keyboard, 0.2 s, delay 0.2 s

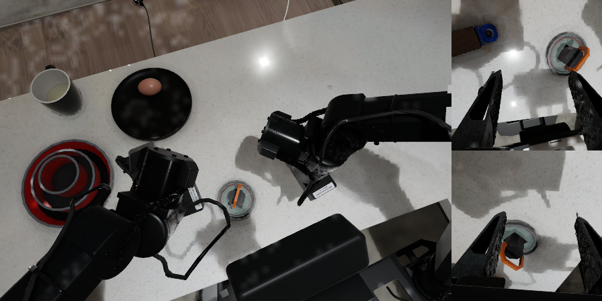R 145 612 147, -1 100 2, 49 2 -87, 60. L -86 549 98, 5 92 38, 93 -18 32, 57. Camera 718, 0 95 32, 100 0 0

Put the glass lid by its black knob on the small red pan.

R> f1 s1 L> d20 f16 i2 e7 j2 x1
